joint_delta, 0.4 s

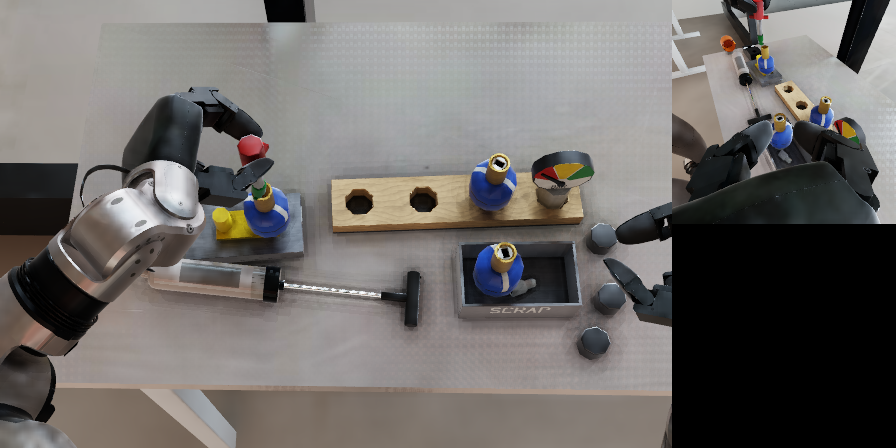R joints 1 -22 -27 -33 -17 50 36, 269 -220 185, 39 82 -42, 90 -43 0, 19, tips -11 69 127, -11 97 125, -47 42 59. L joints -51 49 -36 -12 -62 66 45, 360 95 197, 23 -72 -65, 94 33 -4, 21, tips 6 69 123, 7 98 130, 45 42 56. Camera 8 -4 865, 39 4 -92, 2 -100 -3

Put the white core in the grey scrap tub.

R500499501499500500500506t500501500m500500500 L511495494506520471497484t500500500i500501500m500500500
